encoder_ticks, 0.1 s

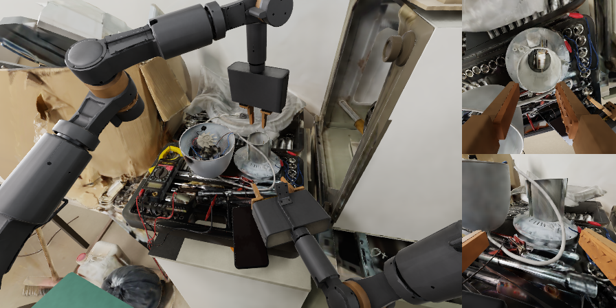R joints 11 114 109 88 -12 -77 -16, 503 104 62, 77 63 -10, 63 -78 -4, 71. L joints -33 93 11 -43 -112 95 -35, 629 178 161, 5 -1 -100, -18 -98 0, 29. Base. Head 24 44. Camera 140 23 506, 66 34 -67, 39 -92 -7
2177,3348,3293,3048,1908,1167,1865,71,1675,3104,2175,1556,778,3131,1651,29,0,0,2048,2322,2543

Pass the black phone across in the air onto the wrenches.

2167,3318,3241,3169,1802,1047,1944,72,1675,3104,2175,1556,778,3131,1651,28,0,0,2048,2321,2543
